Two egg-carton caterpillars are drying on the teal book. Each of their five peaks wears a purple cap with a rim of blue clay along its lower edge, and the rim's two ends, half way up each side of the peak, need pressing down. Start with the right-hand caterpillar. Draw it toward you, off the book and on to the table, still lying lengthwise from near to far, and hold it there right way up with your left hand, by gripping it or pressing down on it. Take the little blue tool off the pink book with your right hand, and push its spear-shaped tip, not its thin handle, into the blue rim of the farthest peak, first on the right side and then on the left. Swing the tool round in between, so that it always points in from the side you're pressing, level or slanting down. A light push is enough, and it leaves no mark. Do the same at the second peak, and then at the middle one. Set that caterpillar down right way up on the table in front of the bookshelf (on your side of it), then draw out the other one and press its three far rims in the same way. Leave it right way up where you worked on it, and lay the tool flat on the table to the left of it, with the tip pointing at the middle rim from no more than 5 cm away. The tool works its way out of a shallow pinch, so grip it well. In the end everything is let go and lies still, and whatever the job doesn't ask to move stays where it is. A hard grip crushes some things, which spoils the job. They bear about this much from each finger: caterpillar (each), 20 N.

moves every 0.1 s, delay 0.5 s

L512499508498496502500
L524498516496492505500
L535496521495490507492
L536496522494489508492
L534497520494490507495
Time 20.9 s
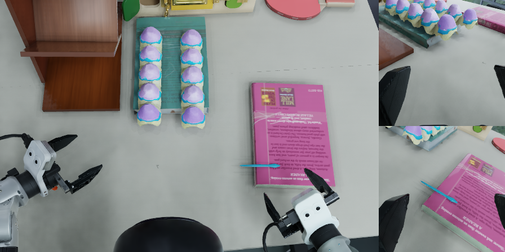C565 R550688311463532587584471546083e561681226 L458696328575520562565492424082e432687254

L533498519494490508494
L533498520494489508494
L533498519493489508500
L530496520492487508500
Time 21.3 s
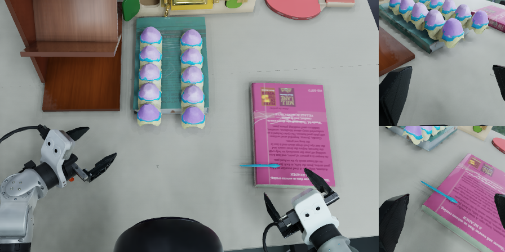C565 R550688311463532587584471546083e561681226 L467695335566528570574492433075e436688258

L529494521491485508500
L523496517493488507500
L519498512490486507500
L520496510489484507500
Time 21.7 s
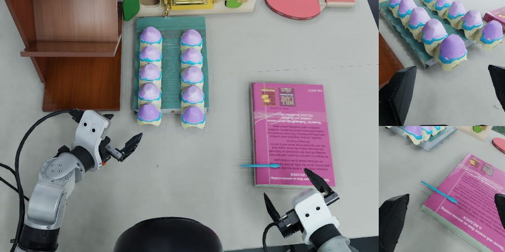C565 R550688311463532587584471546083e561681226 L479693343554538575582493444069e444688268

L526497501486483507500
L522504495485483508500
L523508488485485508500
L518508488487487508500
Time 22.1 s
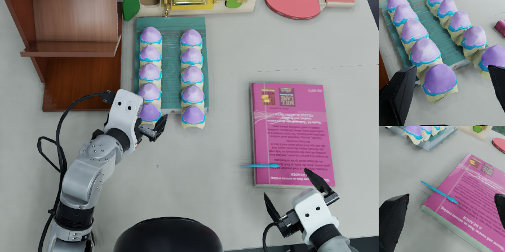C565 R550688311463532587584471546083e561681226 L490690350537549579592493461069e461684279

L515507489490490508500
L509503493495494506500
L508501495496496505500
L510498496497497504500
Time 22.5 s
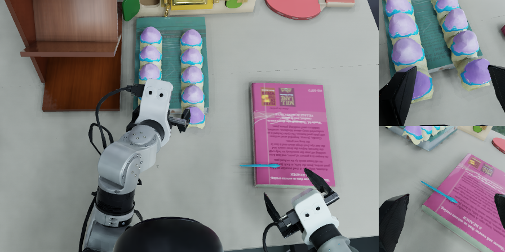C565 R550688311463532587584471546083e561681226 L499690349522563575597492478069e475679282

L514497495497498504500
L511497495498497504500
L510496496499497503500
L510496497499498503500
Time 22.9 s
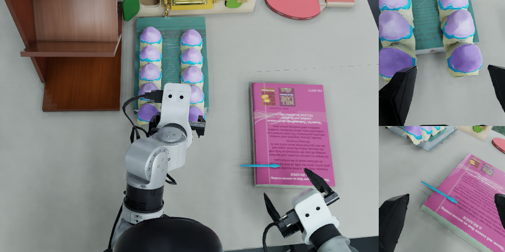C565 R550688311463532587584471546083e561681226 L502693346510572568599496490069e485674280

L510496497499498503500
L509496498500499503500
L507495499
L505493501503501502500
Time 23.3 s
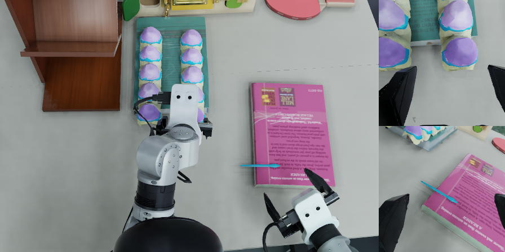C565 R550688311463532587584471546083e561681226 L506694344506577564600497494069e489671280

L505492501503502502500
L505492501503502502500
L505492501503502502500
L504494501503502502500
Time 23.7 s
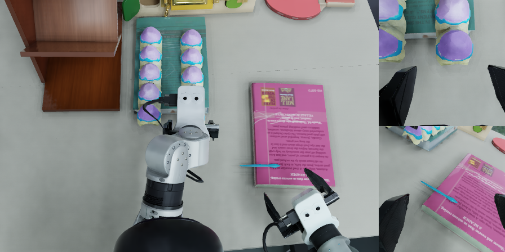C565 R550688311463532587584471546083e561681226 L507695343503579561600498498069e491669279

L503496500
L502497500
hold
hold
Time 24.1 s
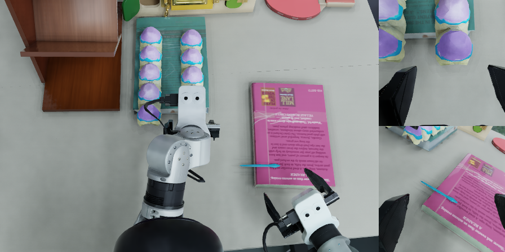C565 R550688311463532587584471546083e561681226 L508694343502578562600500497069e491668279

hold
L500502502
L500504504
L500505504
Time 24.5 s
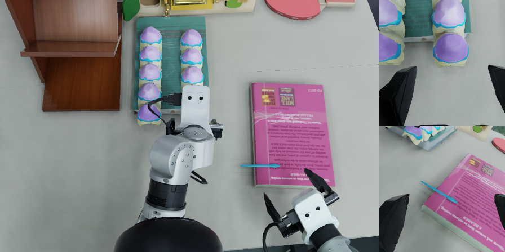C565 R550688311463532587584471546083e561681226 L509693343502577563600501496069e492668279

L500507505
L500507505
L499507505
L500507505
L500508505
L500506505
L500506505
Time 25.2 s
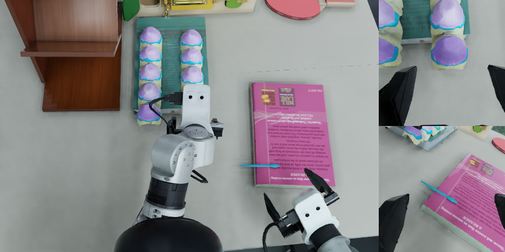C565 R550688311463532587584471546083e561681226 L509695344502577563600501496069e491668279

L500506505
L499506505
L500506505
L500506505
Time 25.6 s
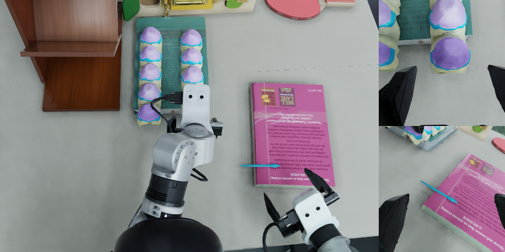C565 R550688311463532587584471546083e561681226 L509697346502578563600501496069e490668280

L499506504
L499506505
L499506505
L499507504
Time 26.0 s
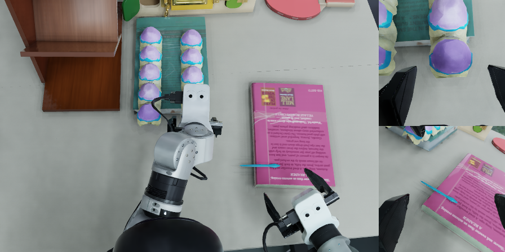C565 R550688311463532587584471546083e561681226 L509699347502578563600501496069e489668281

L499506504
L499506505
L499506505
L499506505
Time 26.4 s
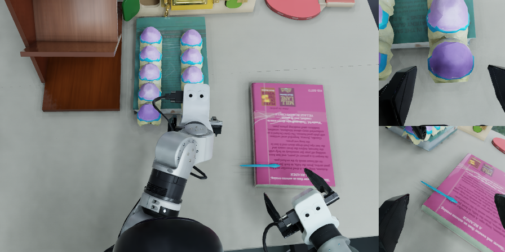C565 R550688311463532587584471546083e561681226 L510701348502578563600501495069e488668282

L498507505
L498506505
L499504503
L499502502
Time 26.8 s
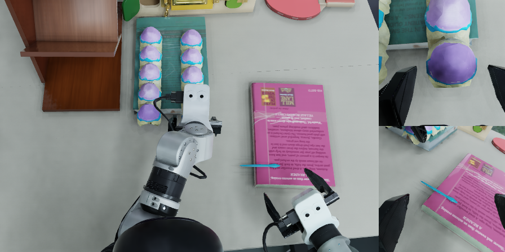C565 R550688311463532587584471546083e561681226 L510703350502577563600501495069e487668283

L498501501
L498500501
L498499501
L498500501
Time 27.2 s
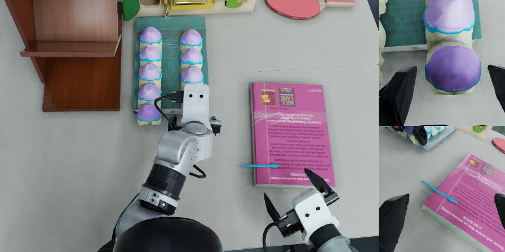C565 R550688311463532587584471546083e561681226 L510705351502577563600501495069e487667284

L498500501
hold
hold
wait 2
L500500500500499500495
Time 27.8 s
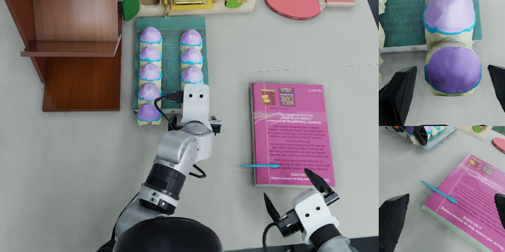C565 R550688311463532587584471546083e561681226 L510705351502578563600501496069e487667284

L500500500500499500495
L500500500500500500489
L501500500500500500489
L501500499500500500489
L501500500500500500489
L501500500500500500489
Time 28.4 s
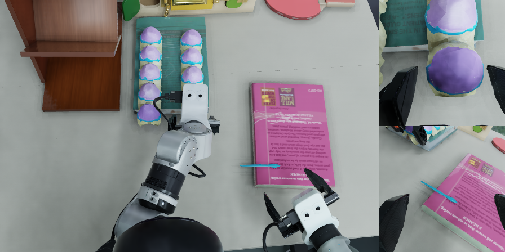C565 R550688311463532587584471546083e561681226 L509705351502577563600501497063e486667284

L501500500500500500489
L500500499500500500489
L500500499500500500495
L499500500500500500495
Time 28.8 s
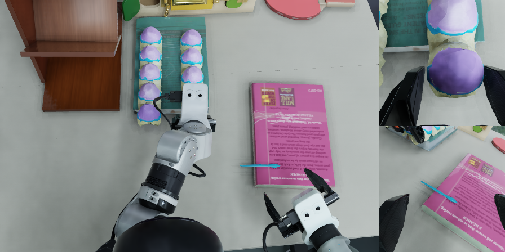C565 R550688311463532587584471546083e561681226 L509705351502577563600501497048e487667284

L500501500500500500495
L501501500500500500505
R493505506495497494495 L500491497499502500500
R487510512490494489495 L500480494499503500500
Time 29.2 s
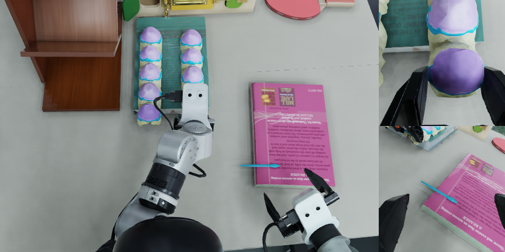C565 R550688311463532587584471546083e561681226 L509705351502577563600501497045e487667284

R483515515487492485492 L497477489499511500500
R483518514485493485494 L496481486500518500500
R484519513485493485492 L494487485501522500500
R485520512485493484495 L494489484501523500500
